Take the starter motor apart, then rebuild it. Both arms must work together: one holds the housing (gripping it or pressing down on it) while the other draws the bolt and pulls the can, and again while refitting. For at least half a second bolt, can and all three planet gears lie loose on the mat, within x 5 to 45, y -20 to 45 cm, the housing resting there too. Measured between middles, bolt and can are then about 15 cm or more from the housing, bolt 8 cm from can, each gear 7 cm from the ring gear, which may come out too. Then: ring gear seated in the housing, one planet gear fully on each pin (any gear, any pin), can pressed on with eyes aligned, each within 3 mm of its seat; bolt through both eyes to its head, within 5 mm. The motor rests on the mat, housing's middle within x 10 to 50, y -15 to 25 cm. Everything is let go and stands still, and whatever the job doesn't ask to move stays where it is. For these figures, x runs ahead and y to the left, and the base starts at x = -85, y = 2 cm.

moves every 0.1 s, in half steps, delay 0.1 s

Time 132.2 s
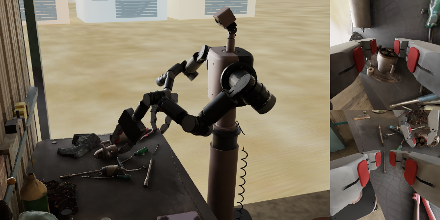C520 R491688691482555419402499521027e532629830 L438700667459579545554562443049e529635586 E500536

hold
R500500500500500500507
R500500500500500500505
hold
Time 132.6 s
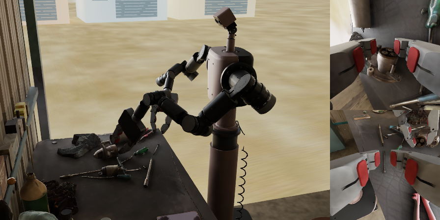C520 R491688691482555419402499521033e532629830 L438700667459579545554562443049e529635586 E500536

hold
hold
hold
R500500500500500500506
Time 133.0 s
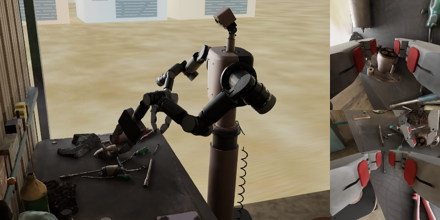C520 R491688691482555419402499521026e532629830 L438700667459579545554562443049e529635586 E500536

R500500500500500500506
hold
hold
hold
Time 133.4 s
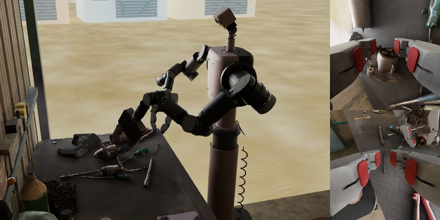C520 R491688691482555419402499521030e532629830 L438700667459579545554562443049e529635586 E500536

hold
R500500500500500500506 L504500502
R500502500500500500506 L505500506
L507500507
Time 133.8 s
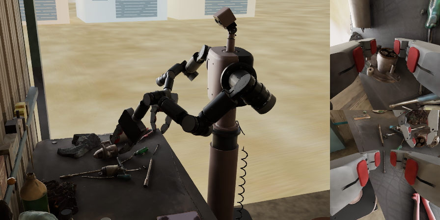C520 R491688691482555419402499521033e532629830 L439700667459579545555561443049e529635586 E500536

L507500507
L507502507
L507502507
L506502504
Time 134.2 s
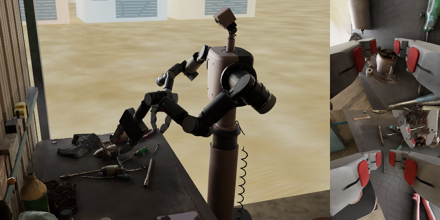C520 R491688691482555419402499521026e532629830 L440701667459579545555561443049e529636586 E500536

R500500500500500500506
hold
hold
hold
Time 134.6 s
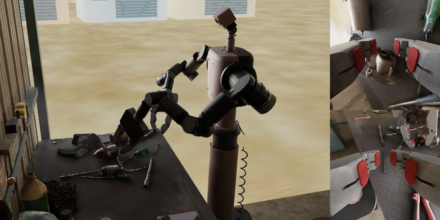C520 R491688691482555419402499521031e532629830 L441701668459579545555561443049e529636586 E500536

hold
hold
R500500500500500500506
hold
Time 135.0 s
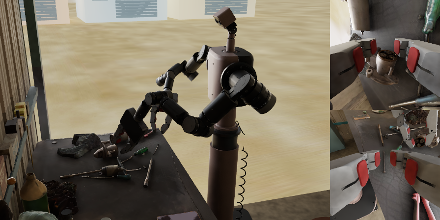C520 R491688691482555419402499521033e532629830 L441701668459579545555561443049e529636586 E500536

hold
hold
hold
R500500502500500500505
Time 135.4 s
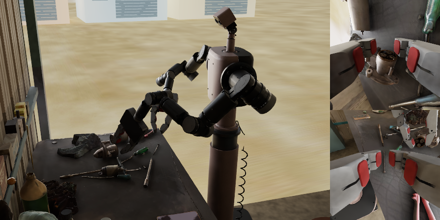C520 R491688691482555419402499521025e532629830 L441701668459579545555561443049e529636586 E500536

R500500502500500500506
hold
hold
hold
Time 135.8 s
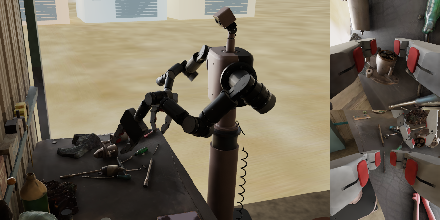C520 R491688691482555419402499521033e532629830 L441701668459579545555561443049e529636586 E500536

hold
hold
R500502500500500500506
R500502500500500500506
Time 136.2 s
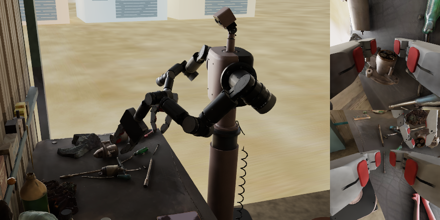C520 R491688691482555419402499521031e532629830 L441701668459579545555561443049e529636586 E500536

hold
hold
hold
hold
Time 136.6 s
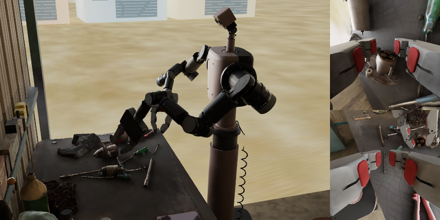C520 R491688691482555419402499521026e532629830 L441701668459579545555561443049e529636586 E500536

R500500500500500500506
R500500500500500500505
hold
hold
